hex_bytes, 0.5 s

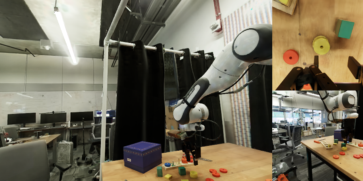R 292 302 781, 2 100 0, -27 1 96, 53. Camera 369, 1 -14 99, 100 5 0

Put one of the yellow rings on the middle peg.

8107C58A880B8027EC5DF
